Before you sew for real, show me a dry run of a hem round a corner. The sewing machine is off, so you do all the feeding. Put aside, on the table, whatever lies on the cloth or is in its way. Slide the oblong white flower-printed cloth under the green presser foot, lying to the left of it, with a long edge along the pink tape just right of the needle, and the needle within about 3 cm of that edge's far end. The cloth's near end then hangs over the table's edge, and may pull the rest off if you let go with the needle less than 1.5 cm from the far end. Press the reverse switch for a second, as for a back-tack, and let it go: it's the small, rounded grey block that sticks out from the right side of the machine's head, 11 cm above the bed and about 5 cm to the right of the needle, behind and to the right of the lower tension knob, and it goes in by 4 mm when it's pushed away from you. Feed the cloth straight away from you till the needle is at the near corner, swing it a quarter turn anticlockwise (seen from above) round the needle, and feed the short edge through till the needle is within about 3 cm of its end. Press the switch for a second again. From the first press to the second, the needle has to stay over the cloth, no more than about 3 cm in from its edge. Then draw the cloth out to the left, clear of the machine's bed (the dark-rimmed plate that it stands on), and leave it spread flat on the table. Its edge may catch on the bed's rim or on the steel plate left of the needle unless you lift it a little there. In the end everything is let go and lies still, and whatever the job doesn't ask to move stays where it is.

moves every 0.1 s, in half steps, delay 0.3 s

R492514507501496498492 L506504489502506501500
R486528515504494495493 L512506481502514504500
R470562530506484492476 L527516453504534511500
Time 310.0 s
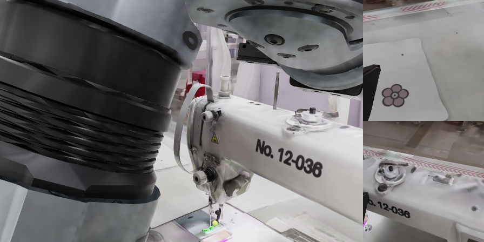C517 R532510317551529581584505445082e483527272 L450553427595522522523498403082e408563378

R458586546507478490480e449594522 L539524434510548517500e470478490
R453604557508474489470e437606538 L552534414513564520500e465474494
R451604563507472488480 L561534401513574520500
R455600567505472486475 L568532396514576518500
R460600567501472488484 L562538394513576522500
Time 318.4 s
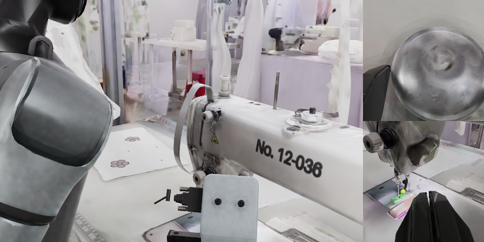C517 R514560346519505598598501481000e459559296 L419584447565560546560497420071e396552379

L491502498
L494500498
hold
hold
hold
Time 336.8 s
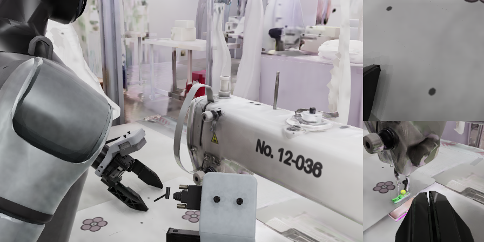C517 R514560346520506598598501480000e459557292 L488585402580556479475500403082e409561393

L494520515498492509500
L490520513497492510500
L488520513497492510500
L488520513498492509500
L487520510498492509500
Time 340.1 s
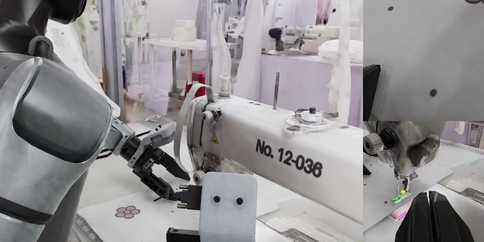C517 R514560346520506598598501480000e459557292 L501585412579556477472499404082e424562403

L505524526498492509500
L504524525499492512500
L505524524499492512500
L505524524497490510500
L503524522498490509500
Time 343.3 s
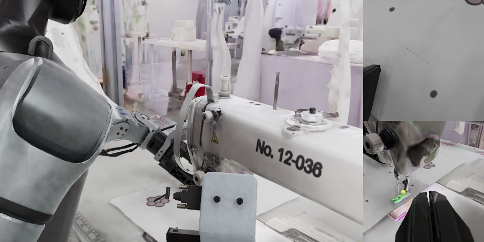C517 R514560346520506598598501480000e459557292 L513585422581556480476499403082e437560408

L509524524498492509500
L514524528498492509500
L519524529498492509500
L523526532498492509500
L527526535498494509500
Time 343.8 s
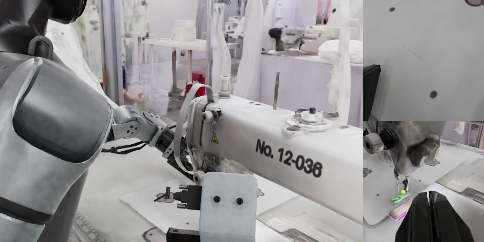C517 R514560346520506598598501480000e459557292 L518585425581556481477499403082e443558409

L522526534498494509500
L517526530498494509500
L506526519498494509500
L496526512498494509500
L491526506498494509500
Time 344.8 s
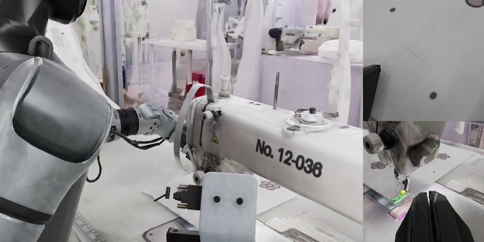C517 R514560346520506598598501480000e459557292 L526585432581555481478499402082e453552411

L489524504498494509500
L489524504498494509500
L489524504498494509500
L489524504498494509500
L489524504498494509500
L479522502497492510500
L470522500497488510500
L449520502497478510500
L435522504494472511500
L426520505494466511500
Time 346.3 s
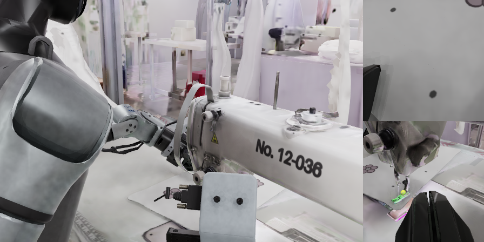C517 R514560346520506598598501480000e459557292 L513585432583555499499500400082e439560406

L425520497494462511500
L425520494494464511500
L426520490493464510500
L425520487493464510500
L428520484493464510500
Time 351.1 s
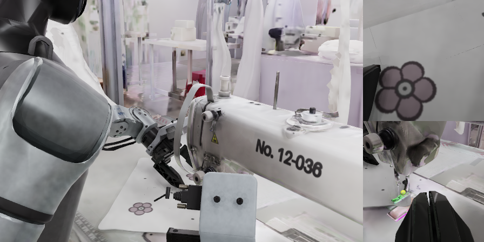C517 R514560346520506598598501480000e459557292 L506585421571556457449499414082e435555413

L482520501498490509500
L472522497497486510500
L458520493496478509500
L449520492496472509500
L444520491497468510500
L444518491496466512500
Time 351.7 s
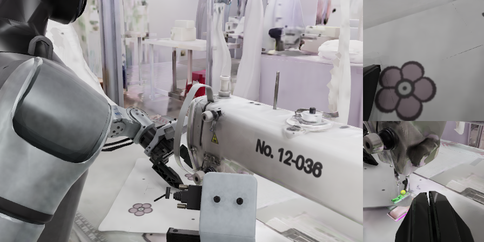C517 R514560346520506598598501480000e459557292 L504585420574556461453500412082e431556411

L444520491496464512500
L444518491496464512500
L446518489496464512500
L446518489496466512500
L447518488494466511500
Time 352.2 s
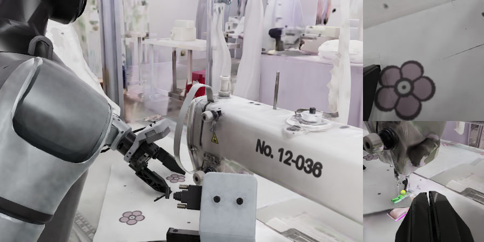C517 R514560346520506598598501480000e459557292 L495585417580555478473500404082e419558405

L446520485494466511500
L449518482494466511500
L448518479496466512500
L450518477496466512500
L451520476494468511500
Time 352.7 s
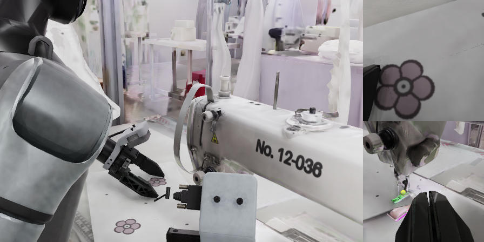C517 R514560346520506598598501480000e459557292 L487585414583555496496499400082e409560394

L452520474494468511500
L453520473496468512500
L459520475496474512500
L466520479496482512500
L475520487496490509500
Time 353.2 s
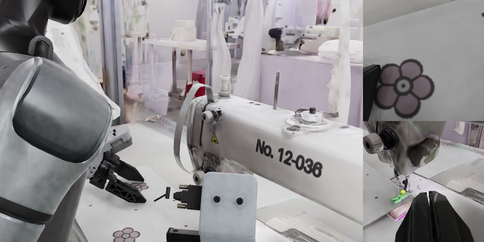C517 R514560346520506598598501480000e459557292 L479585409581556515519499402082e404560382

L480520493496494509500
L484520495496496509500
L484520495496496509500
L485520494494498508500
L485520494493498510500
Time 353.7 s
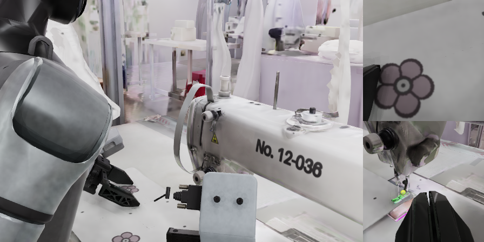C517 R514560346520506598598501480000e459557292 L477585407580557521526500403082e402558376

L485520496493498510500
L486520495494498508500
L486518495494498508500
L486518495494498508500
L486518495494498508500
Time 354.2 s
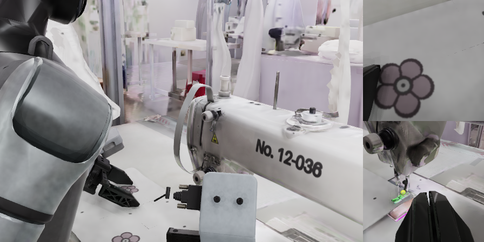C517 R514560346520506598598501480000e459557292 L477585407579557521526500403082e402559376

L486518495494498508500
L488518496494498508500
L488518496494498508500
L486518495494498508500
L486518495494498508500
L488518496494498508500
L489520504497496508500
L492520514498494509500
L500520517497494508500
L501522518496494509500
L501522518496494509500
L500522517496496509500
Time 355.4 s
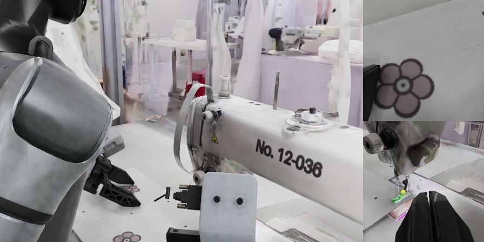C517 R514560346520506598598501480000e459557292 L478585408580556521525500403082e403559377

L500522517497496510500
L501522518497496510500
L501522518496494509500e513504527
L501522518496494509500e511504526
L498522516496494509500
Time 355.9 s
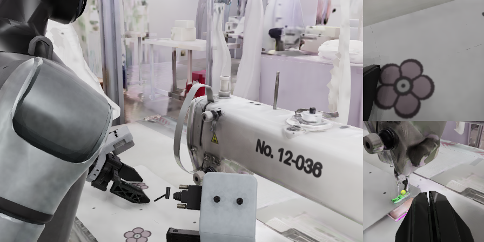C517 R514560346520506598598501480000e459557292 L482585411580556520525500403082e407562381

L498522513496494509500
L491522508494496511500
L488522506496496512500
L485522504497496510500
L485520504496494509500
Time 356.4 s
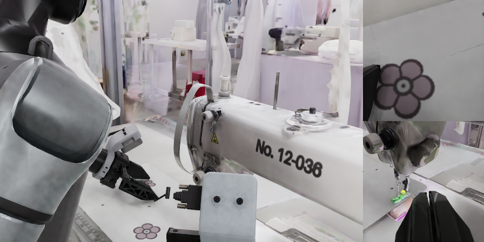C517 R514560346520506598598501480000e459557292 L485585413580556521525499403082e409563385

L485520504496494509500
L485520504496494509500
L483520502497496510500
L485520504497496510500
L485520504496496509500
L485520504496494509500
L483520502496494509500
L485520504497496510500
L484520501497496510500
L488520506497496510500
L490520510498494509500
L496522515497494508500
L500522517497494508500
L501522518496494509500
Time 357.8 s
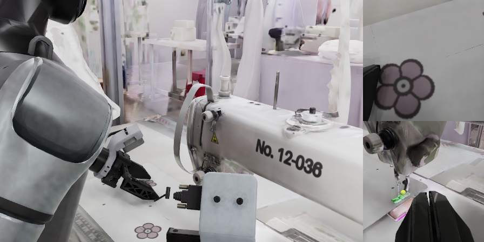C517 R514560346520506598598501480000e459557292 L486585414580557520525499403082e411564386

L501522518497496510500
L502522517497496510500
L502522517496496509500
L502522517496496509500
L502522517496496509500
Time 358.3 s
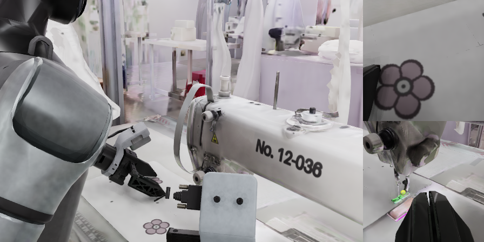C517 R514560346520506598598501480000e459557292 L489585417580556521526500403082e414565388

L504522515496496509500
L504522515496496509500
L504522515496496509500
L504522515496496509500
L505522514496496509500
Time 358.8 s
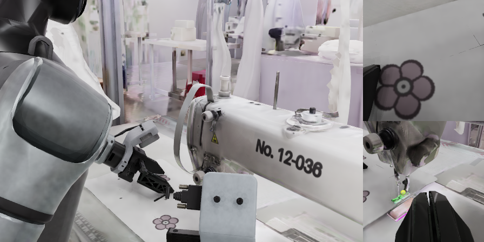C517 R514560346520506598598501480000e459557292 L493585420580556521526499403082e418566392

L505522514497496510500
L505522514497496510500
L504522515497496510500
L502522517496494509500
L502522517496494509500
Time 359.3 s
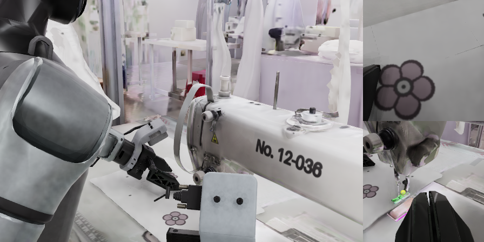C517 R514560346520506598598501480000e459557292 L497585423580556521526499403082e422566394

L501522516496494509500
L499522512497496510500
L494522508498496509500
L489522504498496509500
L488522503497496508500
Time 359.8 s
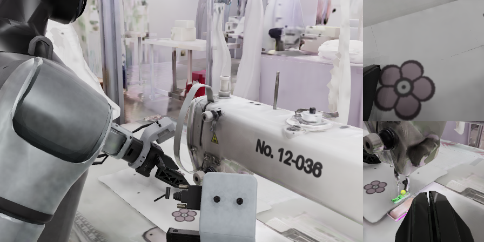C517 R514560346520506598598501480000e459557292 L500585426580556521527499404082e426566396

L489522502496496509500
L488522503496496509500
L486522502496496509500
L486520502496496509500
L486520502496496509500
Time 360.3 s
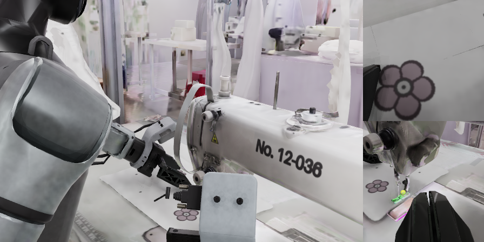C517 R514560346520506598598501480000e459557292 L501585426580556522526499404082e426566397

L487522500496496509500
L487522500496496509500
L487520500496496509500
L486520502496496509500
L486520502496496509500
L498520506496498509500
L512520511497498508500
L524522521497498508500
L529522524497498508500
L527524525496498509500
L519524524496496509500
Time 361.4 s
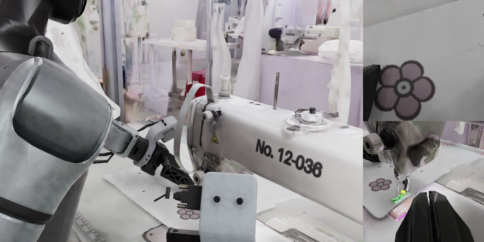C517 R514560346520506598598501480000e459557292 L504585428580556521526500403082e429565399

L506524515496496509500
L496524509496496509500
L490524503496496509500
L489524502497496508500
L487522500497498508500
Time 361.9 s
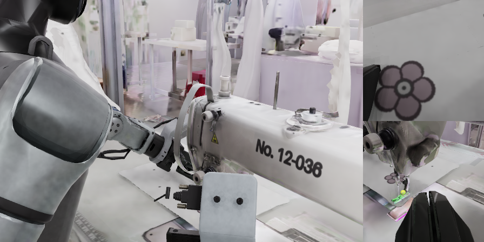C517 R514560346520506598598501480000e459557292 L510585432580556521526499403082e435564402

L487520500497498508500
L487522500497498510500
L487522500497496510500
L487522500496496509500
L487522500496496509500
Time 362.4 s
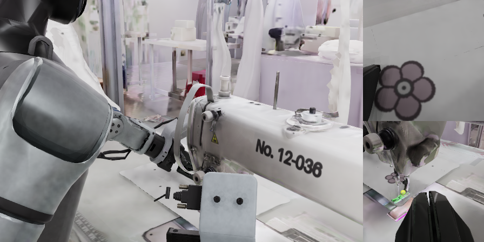C517 R514560346520506598598501480000e459557293 L510585432580556521526499403082e435564402

L487522500496496509500
L487522500496496509500
L487522500496496509500
R497502518 L487522500496496509500
R495502536503502500500 L487522500496496509500
R491504563506504499500 L487522500496496509500
R487506578507504498500 L487522500496496509500
R492506574507502498500 L487522500496496509500
R499504562 L487522500496496509500
R511502543 L487522500496496509500
R516504532 L487522500496496509500
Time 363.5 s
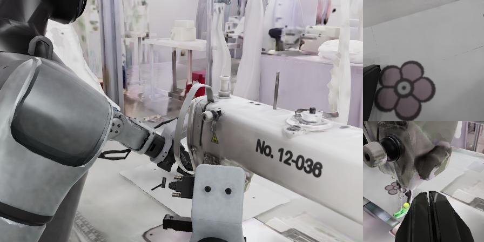C517 R513561358523502597597502477000e459560298 L510585432580556521526499403082e435564402

R518504523 L487522500496496509500
R516504519 L487522500496496509500
R509504512 L487522500496496509500
R507504510 L487522500496496509500
R506502512 L487522500496496509500
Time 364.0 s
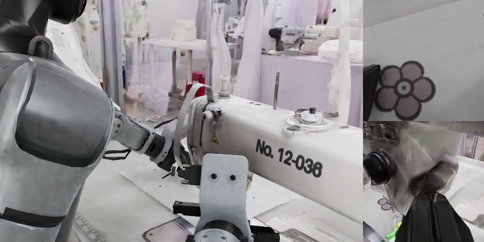C517 R516560363522501597597500478000e462563301 L510585432580556521526499403082e435564402

R506502512 L487522500496496509500
R507502510 L487522500496496509500
R507502510 L487522500496496509500
R506502512 L487522500496496509500
R506502512 L487522500496496509500
R506502512 L487522500496496509500
R507502510 L487522500496496509500
R507502510 L487522500496496509500
R506502512 L487522500496496509500
R506502512 L487522500496496509500
R494502501 L487522500496496509500
R484502491 L487522500496496509500
R481498456499500502500 L480522507497496510500
R481486428498496499500 L472520517497496510500
R494482414497494498500 L458518533498496509500
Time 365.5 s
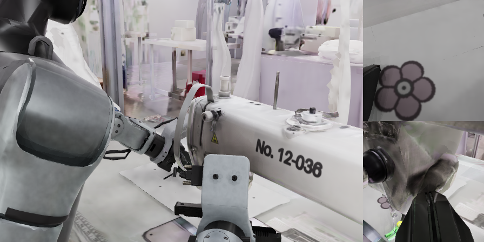C517 R516562363524503597597502476000e462562300 L510585432580556521526499403082e435564402

R503480412496494499500 L444520548497494508500
R507486440498496499520 L433520560497492508500
R505492464500500500520 L428520566496492509500
R503496482502502501536 L422520572496492509500
R501500486500500500524 L422520572494492508500
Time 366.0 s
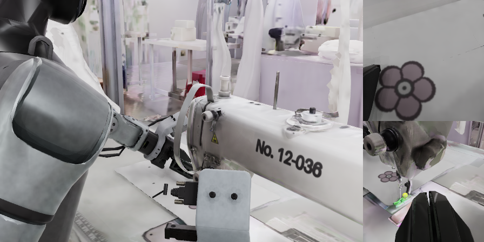C517 R514560347519507598598501481005e459558293 L505585437581556520524500403082e431562404

R501500488500500500534 L425520567495492506500
R502500487500500500523 L429520562495492506500
R501500486500500500533 L443520547497492508500
R501502486500502500523 L454520535497492508500
R500500490500502500513 L482502521499494502500
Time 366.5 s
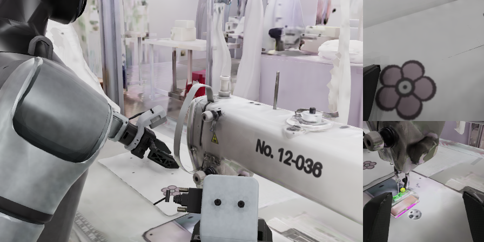C517 R514559344519506598598501481060e459557292 L492585450581556519523499403082e425558408

R500500493e500492490 L501482516502496497500
Re501492488 L509466512
L513450512
L500440510505500494500
L491434508506504485500
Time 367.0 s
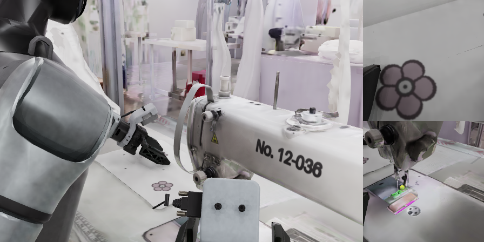C517 R514560343519506598598500481081e459556291 L489585453580558519524498403082e423555410

L471418506510510477500
L459402505509514472500
L464398505511514471500
L477408508512510474500
L494434508513506480500
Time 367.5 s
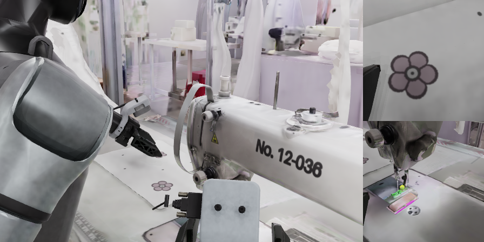C517 R514560343520506598598501480081e459555290 L482578453581557516522496403082e419553410

L504452508511504486500
L510464507508502489500
L508470506507502490500
L507470508507500490500
L508470509507500490500
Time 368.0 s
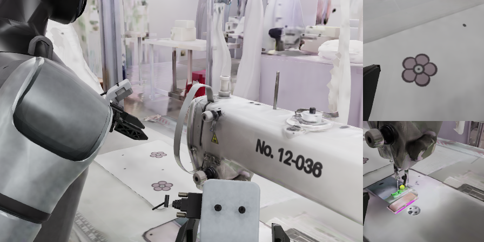C517 R514560342520506598598501480081e459555290 L478570453585550514518496402082e414551409

L508476506506500492500
L505486504505500496500
L502492501
hold
hold
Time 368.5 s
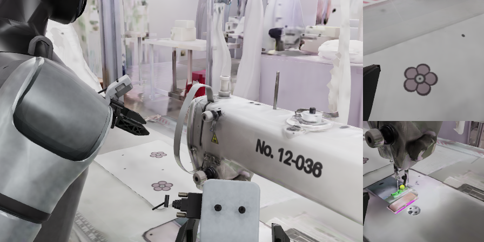C517 R514560342520506598598501480081e459555290 L479567454587546514517498401082e414551409

hold
hold
hold
hold
hold
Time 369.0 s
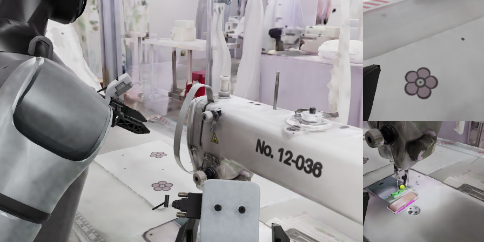C517 R514560342520506598598501480081e459555290 L479567454588546515517499401082e414551409

hold
hold
hold
hold
hold
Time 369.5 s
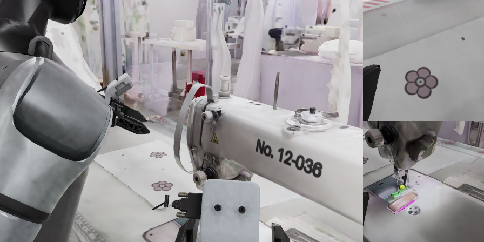C517 R514560342520506598598501480081e459555290 L479567454588546515517499401082e414551409

hold
hold
hold
hold
hold
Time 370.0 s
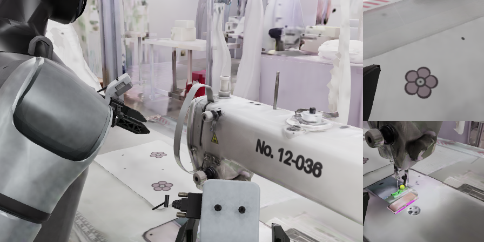C517 R514560342520506598598501480081e459555290 L479567454587546515517499401082e414551409

done
